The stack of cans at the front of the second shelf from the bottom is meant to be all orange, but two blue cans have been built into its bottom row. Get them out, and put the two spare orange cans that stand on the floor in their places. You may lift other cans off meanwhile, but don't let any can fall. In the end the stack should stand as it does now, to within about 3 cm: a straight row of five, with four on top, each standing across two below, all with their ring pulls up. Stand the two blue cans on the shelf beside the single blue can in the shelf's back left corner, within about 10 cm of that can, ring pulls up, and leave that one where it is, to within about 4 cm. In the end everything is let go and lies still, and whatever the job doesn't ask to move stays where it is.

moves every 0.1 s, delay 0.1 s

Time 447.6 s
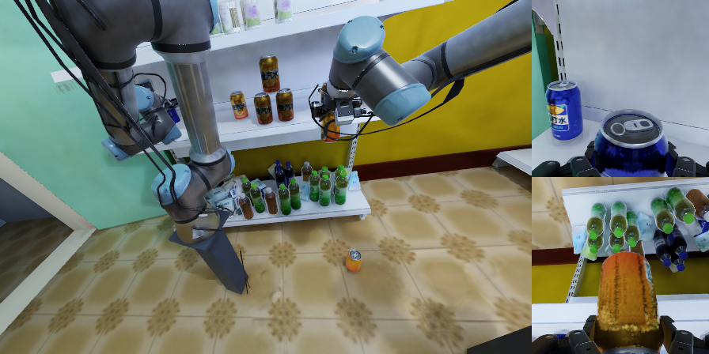C538 R546564403507571570401500510067 L372546470472533590595500530067

R483478503500497500490 L479498509
R483478503 L479499509500502500490
R483478503 L479499509
R483479503501497500490 L479499509
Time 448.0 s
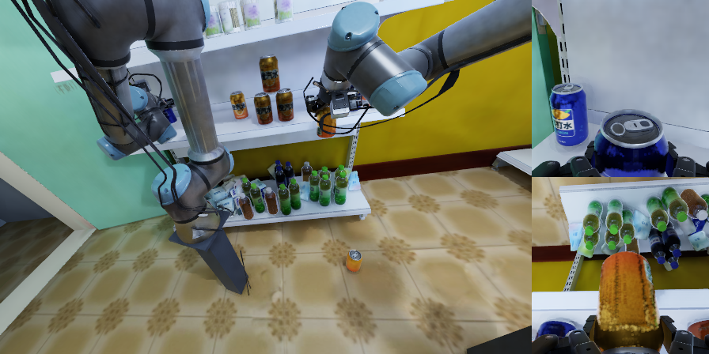C538 R542559404506571570400501508067 L367546472473533590596500528067

R483480503 L479499509500502501490
R483481505500497500490 L479498509
R483481507 L479498509
R483482509 L479498509500502500490
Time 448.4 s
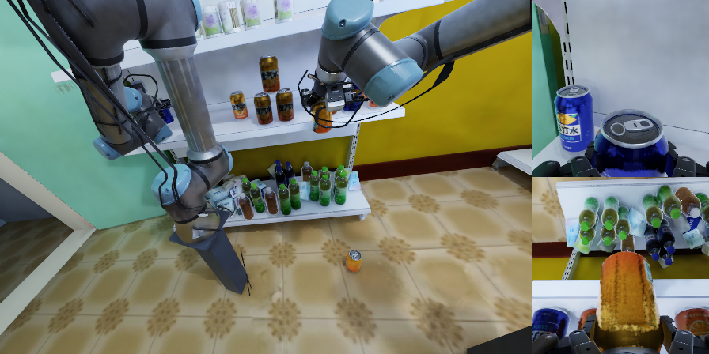C538 R538554405505571571400501506067 L362546474474533591596500527067

R484483510500498500490 L480499509
R487487508 L484499507
R489488509 L485499507
R490490510500498501490 L486499506
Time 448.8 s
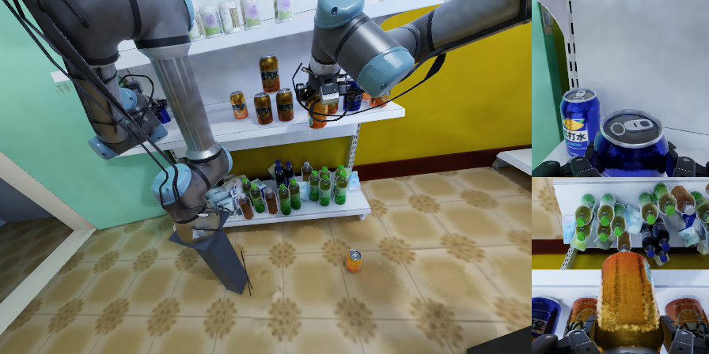C538 R535550407504571570400501505067 L357546476475533591597500526067

R491491510 L487499506500501500490
R493493511 L487499506
R495494512 L488499506
R495495512 L489499505
